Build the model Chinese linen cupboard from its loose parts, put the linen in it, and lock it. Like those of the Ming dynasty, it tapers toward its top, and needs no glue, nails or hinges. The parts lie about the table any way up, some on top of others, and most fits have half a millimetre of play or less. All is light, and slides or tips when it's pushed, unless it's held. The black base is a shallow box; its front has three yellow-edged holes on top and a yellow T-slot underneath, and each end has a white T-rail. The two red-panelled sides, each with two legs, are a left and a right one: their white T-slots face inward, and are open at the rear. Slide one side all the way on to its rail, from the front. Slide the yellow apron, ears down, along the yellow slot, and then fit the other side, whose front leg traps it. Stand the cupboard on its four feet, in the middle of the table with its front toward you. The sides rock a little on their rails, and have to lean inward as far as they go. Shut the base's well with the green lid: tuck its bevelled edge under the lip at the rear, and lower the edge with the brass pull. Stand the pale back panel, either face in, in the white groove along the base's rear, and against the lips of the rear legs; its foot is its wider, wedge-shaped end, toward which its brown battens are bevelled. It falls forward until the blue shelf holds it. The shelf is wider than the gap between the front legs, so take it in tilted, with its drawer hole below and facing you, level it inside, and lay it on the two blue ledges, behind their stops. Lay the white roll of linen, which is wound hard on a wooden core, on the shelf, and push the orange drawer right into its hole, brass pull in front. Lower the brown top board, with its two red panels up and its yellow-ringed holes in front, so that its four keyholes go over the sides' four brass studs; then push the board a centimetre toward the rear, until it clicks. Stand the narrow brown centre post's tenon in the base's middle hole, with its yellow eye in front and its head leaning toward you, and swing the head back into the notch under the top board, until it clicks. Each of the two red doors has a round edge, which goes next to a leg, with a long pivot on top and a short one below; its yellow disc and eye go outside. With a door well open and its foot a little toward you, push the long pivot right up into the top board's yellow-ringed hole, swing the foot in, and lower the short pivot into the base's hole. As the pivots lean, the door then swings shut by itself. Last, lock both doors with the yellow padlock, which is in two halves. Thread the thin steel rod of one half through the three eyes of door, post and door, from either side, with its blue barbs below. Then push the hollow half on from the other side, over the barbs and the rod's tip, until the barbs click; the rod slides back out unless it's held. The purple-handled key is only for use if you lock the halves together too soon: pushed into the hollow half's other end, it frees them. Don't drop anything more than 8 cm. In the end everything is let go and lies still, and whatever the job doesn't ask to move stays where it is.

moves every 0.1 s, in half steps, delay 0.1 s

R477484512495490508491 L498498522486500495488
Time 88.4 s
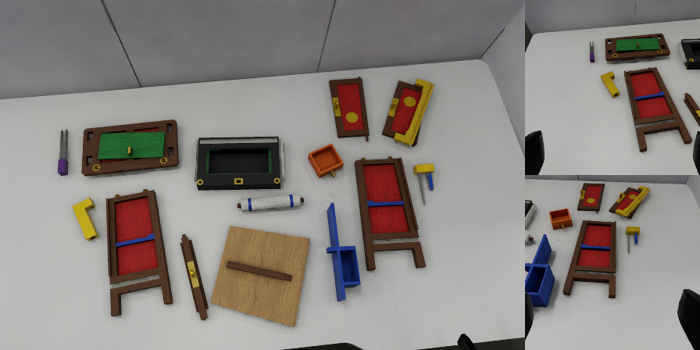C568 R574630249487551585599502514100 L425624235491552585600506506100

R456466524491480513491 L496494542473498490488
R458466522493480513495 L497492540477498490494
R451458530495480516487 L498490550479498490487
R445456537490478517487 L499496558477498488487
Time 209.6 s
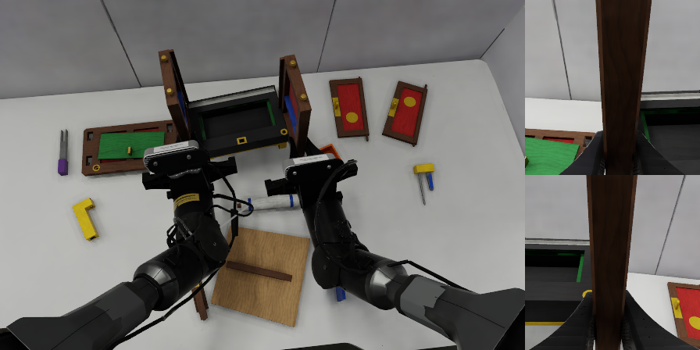C568 R514646325478522595597496523016 L467646327481532593598500520016

R508502519 L514502497
R511502517 L514504497
R511502517 L514504497
R511502515 L512504497
R511502515 L512502497
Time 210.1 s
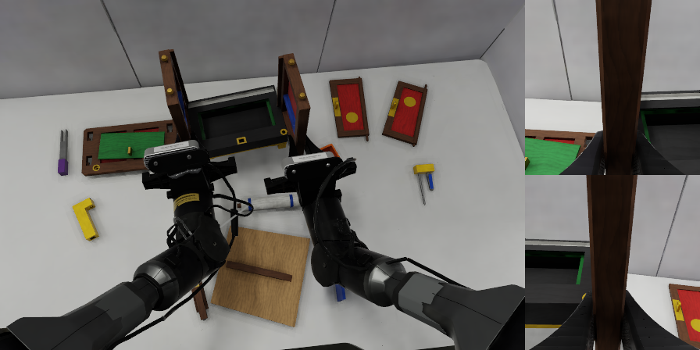C568 R513646326478522595597496524016 L467646327481532593598501519016

R509500513 L510502497
R505500506 L504502500
R504500504
hold
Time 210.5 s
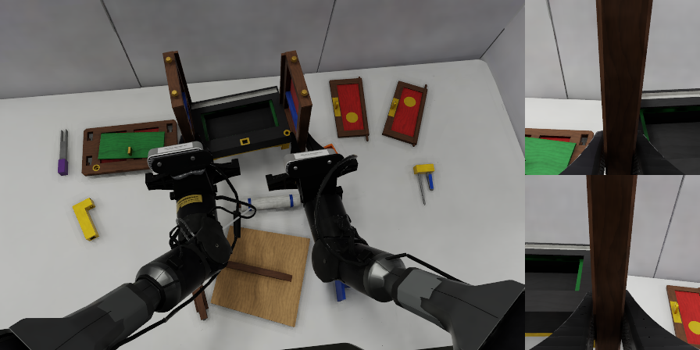C568 R514647327478521595597496523016 L468646326483532593598501518016

hold
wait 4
R501498508
R503498514498502500490
R502498518
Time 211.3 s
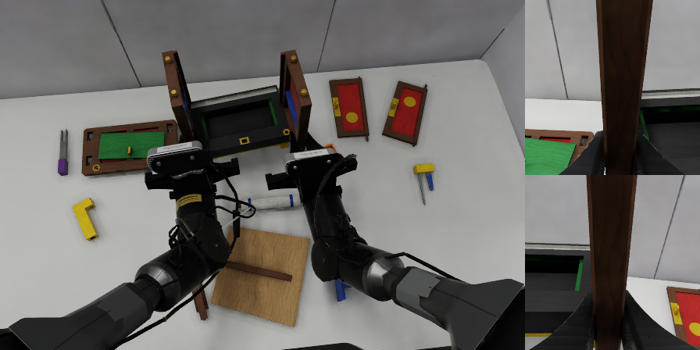C568 R514647328478521595597496523016 L468646327483532593598501518016

R502498520
R502500520496502500490 L504502496
R499500516
R497500510494500501490 L496500498
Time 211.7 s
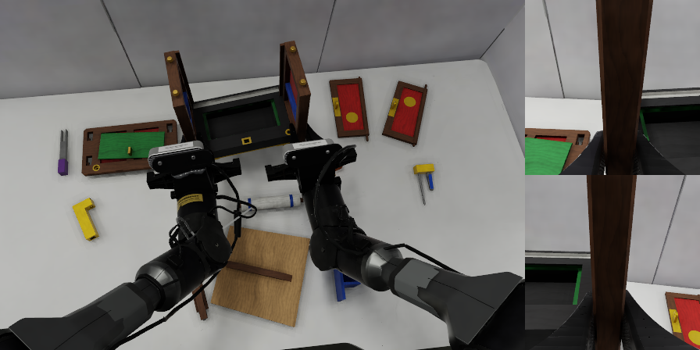C568 R514646331479521596597495522016 L469647327484533593599500517016

R496502502494498501490 L490500501
R494502496 L486498503502496504490
R495502494 L486498503
R495502494 L486498501
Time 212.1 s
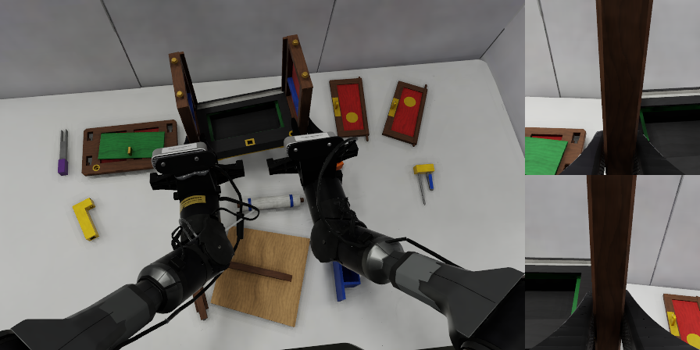C568 R515646334480521596598496521016 L471647326485533593599500516016

R493502493 L486498503
R495502494 L488498503
R495500494 L488498503
R497500494 L490498503
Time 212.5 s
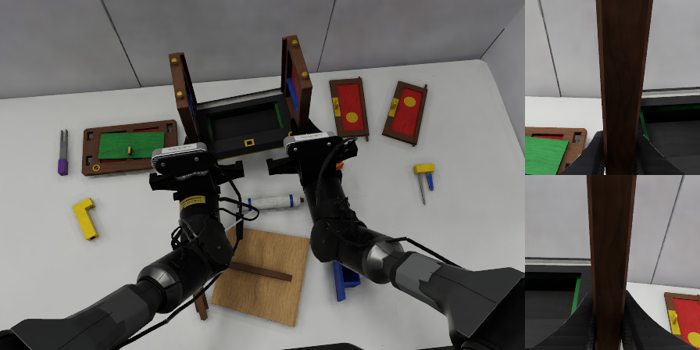C568 R515646334480522595598496522016 L470647326485533593599500516016

R497500494 L490498503
R496502496 L490498501
R496502496 L492498501
R496502496 L494498501
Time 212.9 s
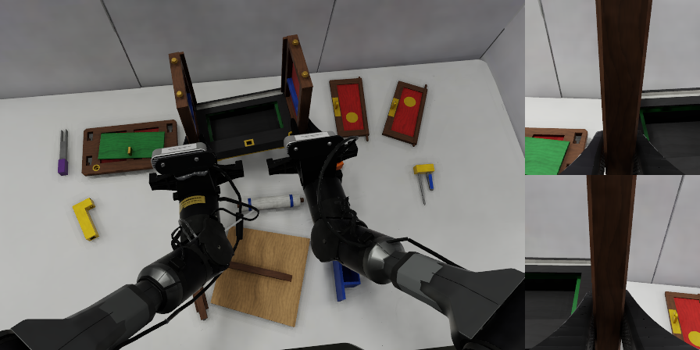C568 R515646333480523595598497522016 L470647326485533593599500516016

R496502496 L496500502
R498502496
R498502496
R498504498
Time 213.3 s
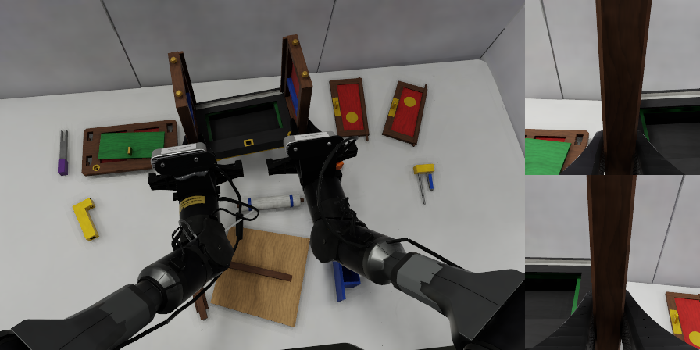C568 R515646333480523595598497522016 L470646326484532594599501516016

R498504498
R500504498
hold
R497500506504500500490
R497496514506500501490
R494496522508500501490
R494496528510500501490
R493492530510500501490
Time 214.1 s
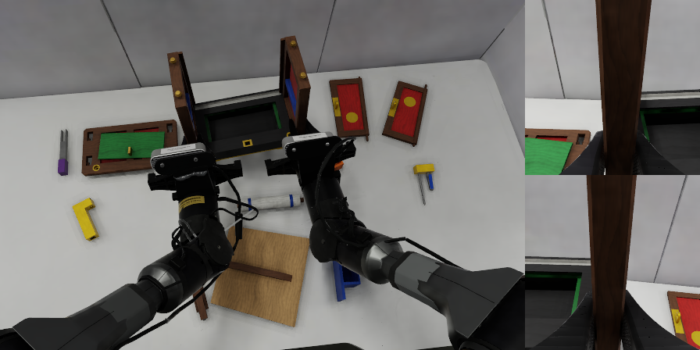C568 R514647334479523595597497523016 L469647326483532593599501517016

R496488528508500499490 L506498499
R500488524506500499490 L508498497
R504490522 L512498497
R509492511504504500490 L512500495
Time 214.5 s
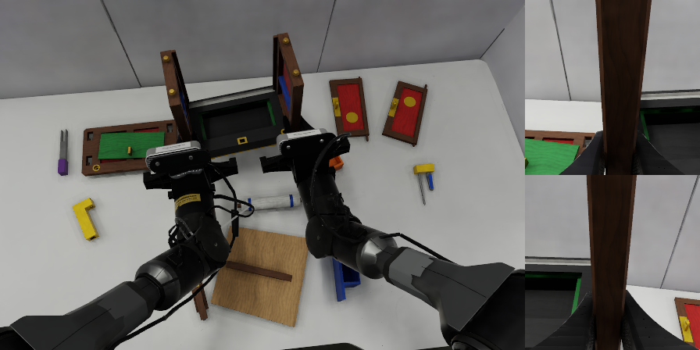C568 R511646335477521595597497524016 L467647327482531593598501519016

R512492505502506502490 L514500495
R512494499500508502490 L514500497
R514498499498510502490 L512500497
R514502499498510502490 L508500497
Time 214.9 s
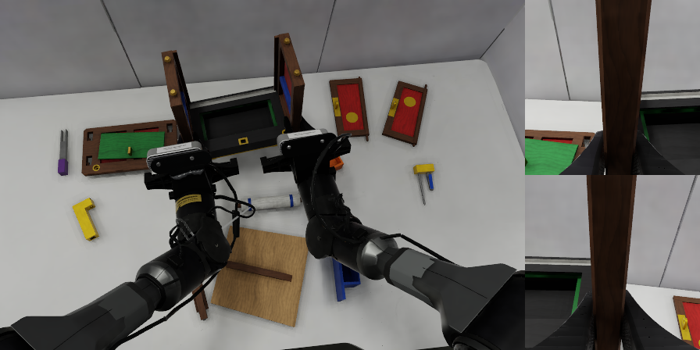C568 R512646335478522595597496523016 L468647326482531593598502518016

R514506501498508502490 L504500498
R514508503498508502490
R510504505498506502490
R510502505 L500496500
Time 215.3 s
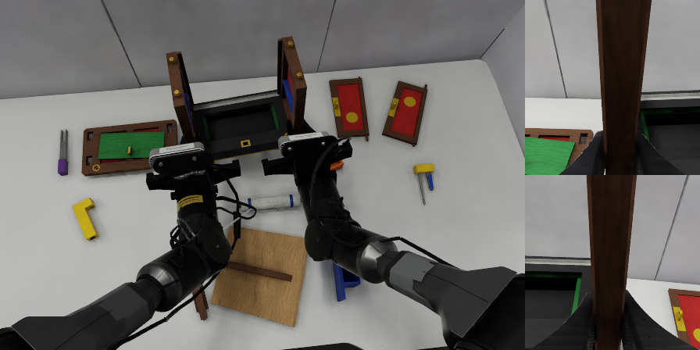C568 R513647334480524595598497521016 L469647326483532593599502517016

R507500507 L500496500
R507500507 L500496500
R507500507 L500496500
R507500507
R507500507
R505500506
R505500506
R505500506
R505500506
